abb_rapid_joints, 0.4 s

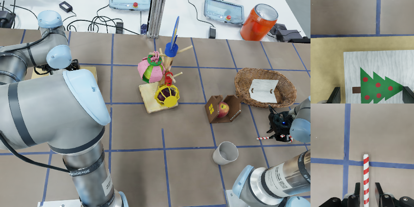R joints 47 -90 139 -139 -89 -137, 353 -516 51, 0 0 -100, 100 7 0, 25. L joints -73 -116 -95 -59 94 196, 631 450 107, 0 7 -100, -2 100 7, 88. Camera 1 199 954, 49 -16 -86, -8 -99 14
T_ROB_R: MoveAbsJ [47.1,-90.5,138.6,-138.7,-88.8,-136.5], vmax, fine, tool0;
T_ROB_R: g_MoveTo 25.0;
T_ROB_L: MoveAbsJ [-72.6,-115.6,-94.8,-58.6,94.2,196.3], vmax, fine, tool0;
T_ROB_L: g_MoveTo 87.6;

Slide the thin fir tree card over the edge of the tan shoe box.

T_ROB_R: g_MoveTo 25.6;
T_ROB_L: MoveAbsJ [-72.6,-115.9,-94.9,-58.2,94.3,196.2], vmax, fine, tool0;
T_ROB_L: g_MoveTo 87.5;
